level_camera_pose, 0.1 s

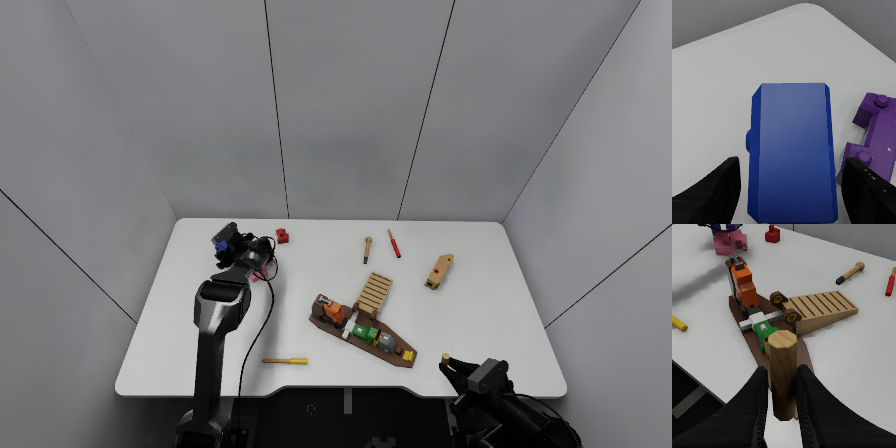R 257 753 234, -55 44 71, 79 1 61, 13. L -333 917 639, -67 61 42, 53 0 85, 55. Camera 970, 2 77 63, 100 -2 0
R564688308445544571579501561013 L417729410433561542553500585055

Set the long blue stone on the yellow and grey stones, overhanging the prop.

R564688308445544571579501561000 L417729410433561543553500585050
